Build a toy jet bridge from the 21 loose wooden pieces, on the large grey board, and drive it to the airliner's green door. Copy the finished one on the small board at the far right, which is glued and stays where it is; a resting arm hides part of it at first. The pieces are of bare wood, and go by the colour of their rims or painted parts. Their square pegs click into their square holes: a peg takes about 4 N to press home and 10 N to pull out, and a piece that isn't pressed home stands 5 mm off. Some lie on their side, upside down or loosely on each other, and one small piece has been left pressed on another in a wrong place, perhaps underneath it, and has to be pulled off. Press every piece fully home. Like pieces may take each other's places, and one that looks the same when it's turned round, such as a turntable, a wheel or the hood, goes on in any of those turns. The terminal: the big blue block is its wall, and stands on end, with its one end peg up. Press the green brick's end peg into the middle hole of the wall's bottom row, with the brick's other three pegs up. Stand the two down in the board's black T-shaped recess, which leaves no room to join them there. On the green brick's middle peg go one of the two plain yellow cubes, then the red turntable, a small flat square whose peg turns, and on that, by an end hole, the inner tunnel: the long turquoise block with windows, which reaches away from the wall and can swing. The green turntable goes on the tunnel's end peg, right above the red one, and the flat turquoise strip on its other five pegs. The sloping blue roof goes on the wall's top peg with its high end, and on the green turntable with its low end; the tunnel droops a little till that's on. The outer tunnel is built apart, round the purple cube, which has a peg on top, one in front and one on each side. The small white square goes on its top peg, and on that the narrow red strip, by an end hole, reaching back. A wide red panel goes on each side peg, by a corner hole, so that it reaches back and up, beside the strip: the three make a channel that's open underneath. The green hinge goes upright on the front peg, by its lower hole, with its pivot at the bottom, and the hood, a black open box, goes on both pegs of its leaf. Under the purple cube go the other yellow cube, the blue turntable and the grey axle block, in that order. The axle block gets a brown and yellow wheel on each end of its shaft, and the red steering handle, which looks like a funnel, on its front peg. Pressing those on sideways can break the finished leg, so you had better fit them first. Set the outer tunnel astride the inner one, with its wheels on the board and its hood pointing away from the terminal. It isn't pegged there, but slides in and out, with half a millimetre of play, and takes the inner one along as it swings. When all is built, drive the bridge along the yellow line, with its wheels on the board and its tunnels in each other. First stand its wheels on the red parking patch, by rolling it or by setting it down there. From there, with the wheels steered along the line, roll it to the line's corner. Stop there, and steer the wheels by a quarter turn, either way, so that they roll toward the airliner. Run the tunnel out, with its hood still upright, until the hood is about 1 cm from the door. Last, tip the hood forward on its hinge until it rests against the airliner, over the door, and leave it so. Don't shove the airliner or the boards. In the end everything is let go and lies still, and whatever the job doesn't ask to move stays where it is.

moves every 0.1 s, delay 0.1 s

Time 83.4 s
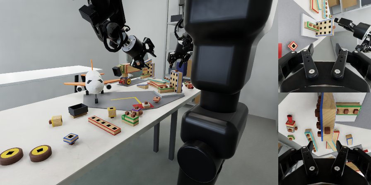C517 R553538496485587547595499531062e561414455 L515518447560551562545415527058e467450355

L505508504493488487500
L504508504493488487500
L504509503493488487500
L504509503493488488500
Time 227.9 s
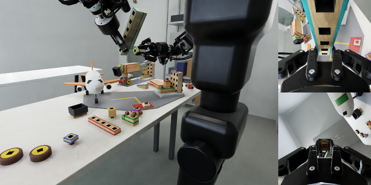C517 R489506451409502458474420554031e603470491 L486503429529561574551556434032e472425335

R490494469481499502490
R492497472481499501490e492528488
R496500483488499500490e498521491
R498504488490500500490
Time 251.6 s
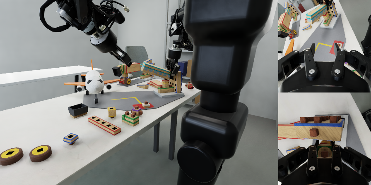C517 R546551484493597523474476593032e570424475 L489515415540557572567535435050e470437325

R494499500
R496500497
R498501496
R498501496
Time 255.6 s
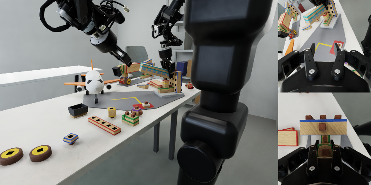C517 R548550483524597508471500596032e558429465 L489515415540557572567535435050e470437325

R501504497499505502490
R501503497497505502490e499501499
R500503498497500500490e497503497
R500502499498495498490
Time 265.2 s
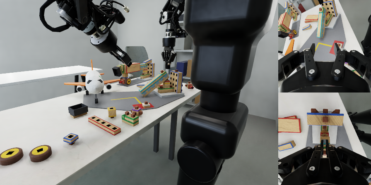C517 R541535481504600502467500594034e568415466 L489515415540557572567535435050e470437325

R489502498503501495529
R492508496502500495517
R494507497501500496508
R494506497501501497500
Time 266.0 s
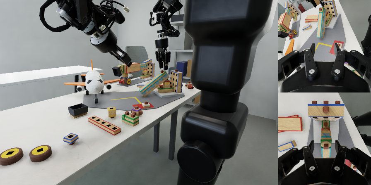C517 R537538479515599506469499595056e560420461 L489515415540557572567535435050e470437325

R498501499
hold
hold
R501509500500500500491
R502515500500500500491
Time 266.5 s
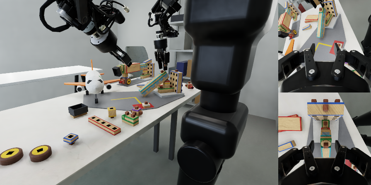C517 R537540479515599506469499595052e559422461 L489515415540557572567535435050e470437325

R502515500500500499493
R501512500
R501510501
R501509501
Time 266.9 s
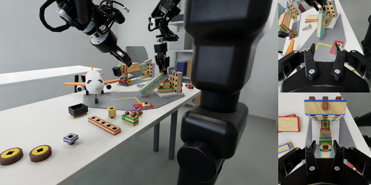C517 R537545479516599506468499595048e558425461 L489515415540557572567535435050e470437325

R500508501
R500505501
R500504501
R500506501
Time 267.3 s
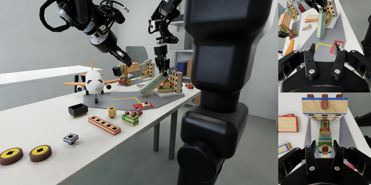C517 R537547479516599506468499595048e557427462 L489515415540557572567535435050e470437325

R501507501
R501504501500500500460
R500501502500500500460
R500500502500500500463
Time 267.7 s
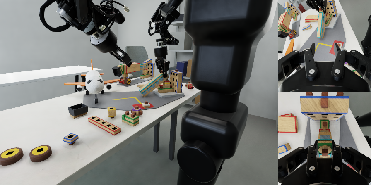C517 R537549479516599505468500595032e557428462 L489515415540557572567535435050e470437325

R500500502501500500468
R501500502501501500468
R501500502500500500468
hold
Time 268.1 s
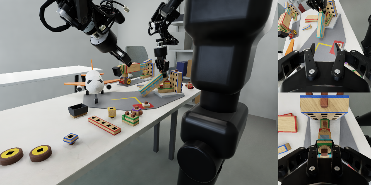C517 R537549479516599505468500595032e557428462 L489515415540557572567535435050e470437325

hold
hold
hold
R502499502498501505490
R503498501495502510490
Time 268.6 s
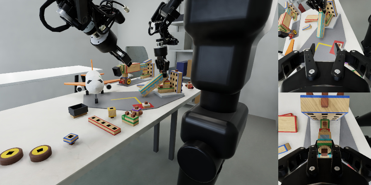C517 R537549479512599504468500595032e559427464 L489515415540557572567535435050e470437325

R506498502494502512490
R507498502495501513490
R508499502496501513490
R509499502496501512490
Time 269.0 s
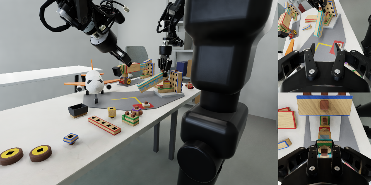C517 R536548479492600497469500595032e567423471 L489515415540557572567535435050e470437325

R509500502496501511490
R509501502496501510490
R508502502496500510490
R508502502496500510490
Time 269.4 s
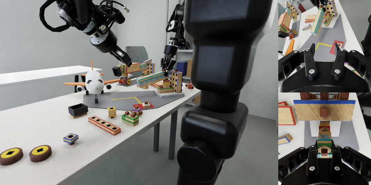C517 R536547479472596490468500595032e577421478 L489515415540557572567535435050e470437325

R509503502496501508490
R508503502497502507490
R508504502497501506490e519508513
R508504501498501505490e517508512
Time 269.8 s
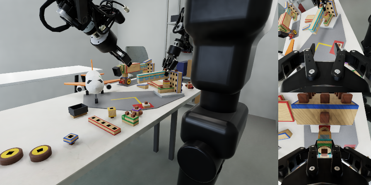C517 R536546479460591487468500595032e583423482 L489515415540557572567535435050e470437325

R507505501498501503490
R506506500
R507506501
R507505501
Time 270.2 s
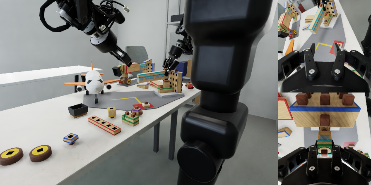C517 R535547479457589485469500595032e586424484 L489515415540557572567535435050e470437325

R508505501
R508505501
R508505501
R508505501
R508505501
R508505501
R508505501
R508505501
R508505501
R508505501
R507505501
R504502501500500499490
R500499500500500500490
R500498499503500499490
R500496497505501498490
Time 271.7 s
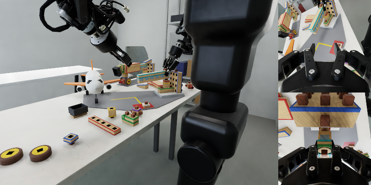C517 R536546480458590489470498595032e585423483 L489515415540557572567535435050e470437325

R499496493510500497490
R498497491514498496490
R496498489508497498490
R496499490509497499490
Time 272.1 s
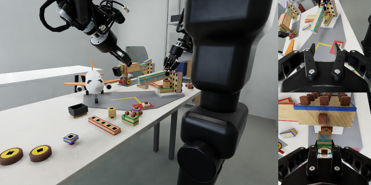C517 R537546479462593501469487594032e580421480 L489515415540557572567535435050e470437325

R497501493513499498490
R497501489508498498490
R497500492
R497499496
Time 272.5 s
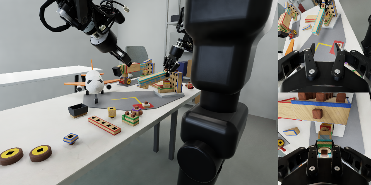C517 R537547478465593512468476592032e575421477 L489515415540557572567535435050e470437325

R497499497
R497499497
R497499497
R498499497
R499499498
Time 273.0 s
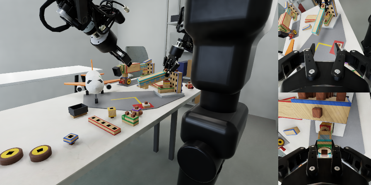C517 R536547478464593512468476592032e575421476 L489515415540557572567535435050e470437325

hold
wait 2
R499501500499500501490
R499502500498500502490
R501504502
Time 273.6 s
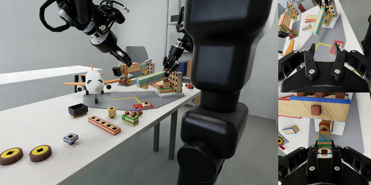C517 R535547477463592510467477592032e575421477 L489515415540557572567535435050e470437325

R502504503
R502502504
R501500505
R502500506
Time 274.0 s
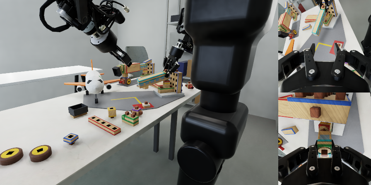C517 R536547478463592510468477592032e576422477 L489515415540557572567535435050e470437325

R503500506
R502499507
R502499506
R502499505
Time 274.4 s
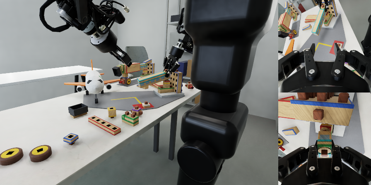C517 R536547479462592509467478592032e577421478 L489515415540557572567535435050e470437325

R501500504
R501500503
R501500503
R501500503
R501500503
R501500502
R501500502
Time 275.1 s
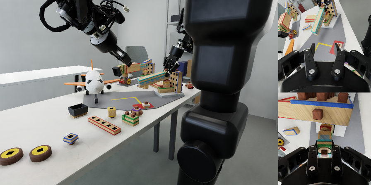C517 R537547480462592510468477592032e578421479 L489515415540557572567535435050e470437325

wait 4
R501501500497500502490
R501501499494500503490
R501501500492500504490
R501500501491500505490
R501500502491501505490
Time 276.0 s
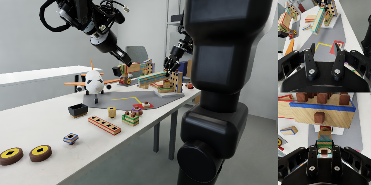C517 R536547479456590498468486594032e583423482 L489515415540557572567535435050e470437325

R501500502491501505490
R501501501491500504490
R501501501491500504490
R501502501492501504490
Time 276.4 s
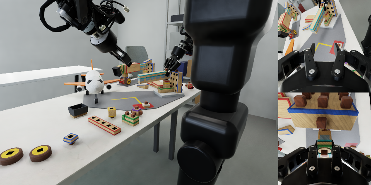C517 R536546479451586489469495595032e588425485 L489515415540557572567535435050e470437325

R502502501492501504490
R502503500495500502490
R502504500
R502504499
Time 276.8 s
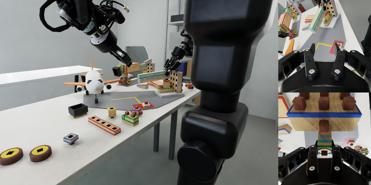C517 R535546479447583483469500595032e591427487 L489515415540557572567535435050e470437325

R502505498
R503504498
R503504499
R504504499
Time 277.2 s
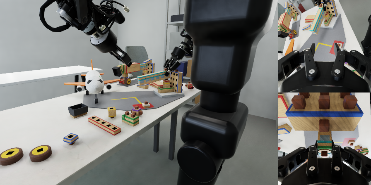C517 R535546479446583483469500595032e591427487 L489515415540557572567535435050e470437325

R504504499
R504504499
R504504499
R504504499
R504504499
R504504499
R504504499
R504504499
R504504499
R504504499
R501501499
R499498500500500500490
R498492499
R497487498
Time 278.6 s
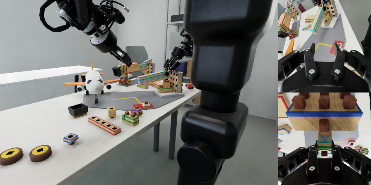C517 R535546479447583484470500595032e591426487 L489515415540557572567535435050e470437325

R488476494
R479468491
R482477493499498503490
R490490494499498503490
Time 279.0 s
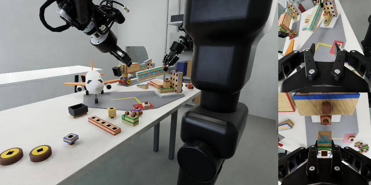C517 R531537478447583483470500595032e593421485 L489515415540557572567535435050e470437325

R497498496
R497498497
R497498497
R497498496
R497498497
R498499498
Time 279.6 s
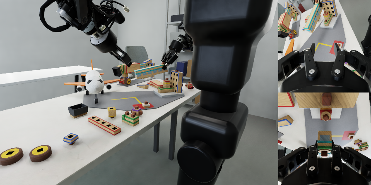C517 R531537478446583483470500595032e593421484 L489515415540557572567535435050e470437325

R499499499
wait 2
R498509488499498499490
R497519476498495498490
R499521475497495498490
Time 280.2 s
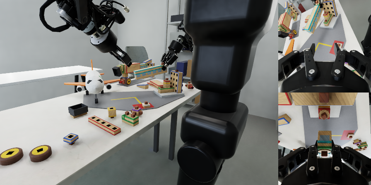C517 R529540473447583480467502594032e590423485 L489515415540557572567535435050e470437325

R499520475497495498490
R497521473498495498490
R496522468498495498490
R499514480498497499490
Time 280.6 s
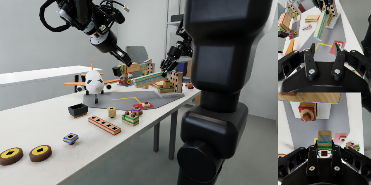C517 R528548462451583473461506592032e582429485 L489515415540557572567535435050e470437325

R497512479498497500490
R494515473498497501490
R493518465497496501490e485523500
R497512478498497500490e493516501
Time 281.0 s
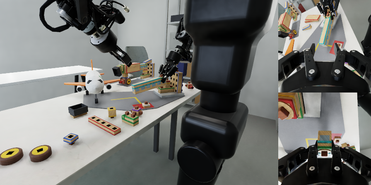C517 R526553452450581470457508590032e577435484 L489515415540557572567535435050e470437325

R492510479498500502490
R485511476498502504490
R484513466497502505490
R492508480498501503490
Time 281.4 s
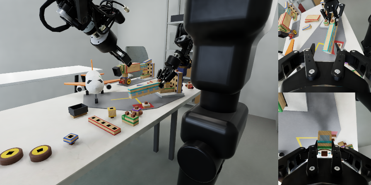C517 R520556443445578469459508591032e573442484 L489515415540557572567535435050e470437325

R488506489499506504490
R477506497500513507490
R480507504501516506490
R487508516502517504490
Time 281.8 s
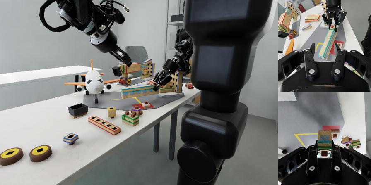C517 R512559444434573481476504597032e571451483 L489515415540557572567535435050e470437325

R495509524503516502490e504517503
R500510523503513501490
R502509521502511500490
R501505513501506500490
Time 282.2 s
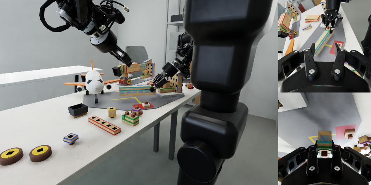C517 R511562453431572495493501600032e571455483 L489515415540557572567535435050e470437325

R500508506
R500511503
R501513500500501500490
R501511499
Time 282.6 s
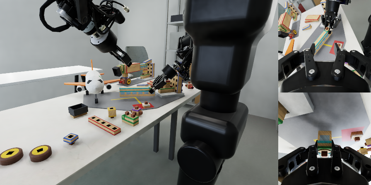C517 R510565455430572497496500600032e571458483 L489515415540557572567535435050e470437325

R501509500e493505495
R501508500e493504494
R501508499
R500508499
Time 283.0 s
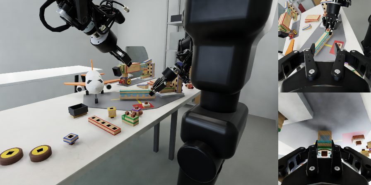C517 R510568455430572497496500600032e570461482 L489515415540557572567535435050e470437325

R501507499
R501504499
R501502499
hold
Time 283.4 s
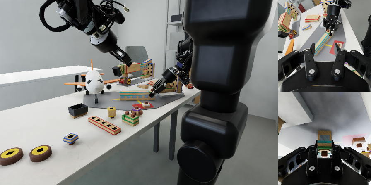C517 R510570455430572497496500600033e570461482 L489515415540557572567535435050e470437325

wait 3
R501501499500500500520
R501501499500500500520
R508482500501500500517
R515464502
R513458504502492499482
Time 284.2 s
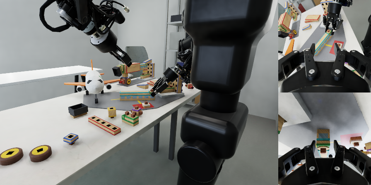C517 R514563454431572497495500600050e571456482 L489515415540557572567535435050e470437325

R509462505503485498482
R506469509504483497487
R505476509505482497500
R505481510505483496500
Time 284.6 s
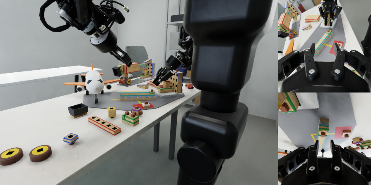C517 R518552454437576483470497595033e574440484 L489515415540557572567535435050e470437325

R506484512506484494500
R507486514507484493500
R508487515507484493500
R509489517508486492500
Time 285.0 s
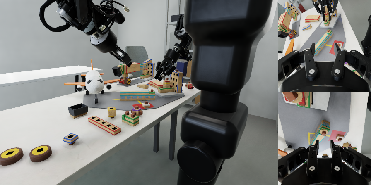C517 R524547458451584475447495585032e576429481 L489515415540557572567535435050e470437325

R510490518509487491500
R512491519509488489500
R513491521510489488500e499484489
R513492523511491487500e497486488
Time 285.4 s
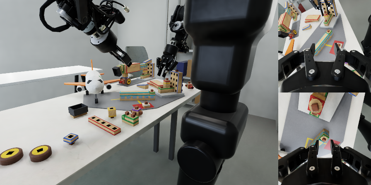C517 R531545466470593479432495574032e575421476 L489515415540557572567535435050e470437325

R513492523511492487500
R514495525511494486500
R515499526511497486500
R508500516507499492500
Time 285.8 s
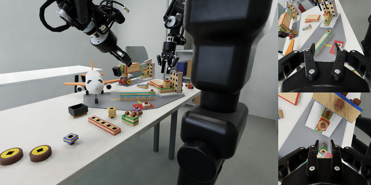C517 R539543477492599493426499568032e571418471 L489515415540557572567535435050e470437325

R505507509505499495500
R506513508504500495500
R506515508504500495500
R505512507503501497500
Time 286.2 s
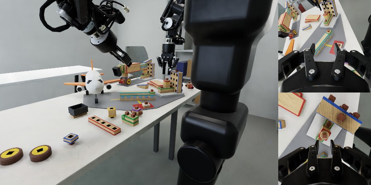C517 R542547480499600498426500567032e568420470 L489515415540557572567535435050e470437325

R502507503
R501507501
R500507501
R500508500
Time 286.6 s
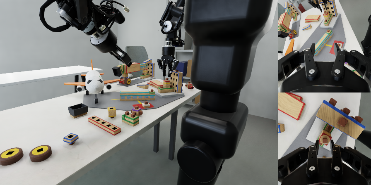C517 R542550482500600499426500568032e566423470 L489515415540557572567535435050e470437325

R499508500
R499508499
R499507499
R499504499e502505505
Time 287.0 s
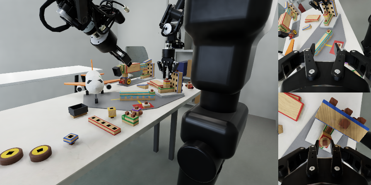C517 R543553482500600499426501568032e565425471 L489515415540557572567535435050e470437325

R499502499e503503505
hold
hold
hold
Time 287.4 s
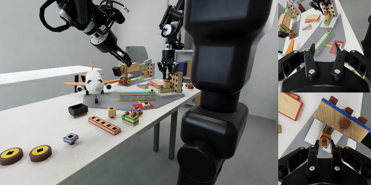C517 R542553481500600499426500568032e565426472 L489515415540557572567535435050e470437325

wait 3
R499499500500500500467
R499499500500500499467
R500500500500500499480
R499500500500499500487
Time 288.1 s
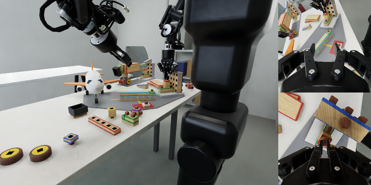C517 R542553482500600499427501568013e566426472 L489515415540557572567535435050e470437325

R500500500500499500487
R500500500500500500488
R500500500500508500490
R500500500500515500490
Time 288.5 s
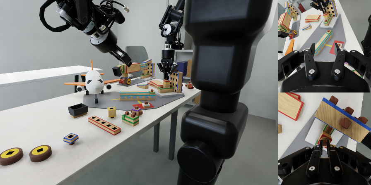C517 R542553481500600499429501571013e566426472 L489515415540557572567535435050e470437325

R500500500500517500490
R500500500500517500490
R500500500500518500490
R500500500500518500490
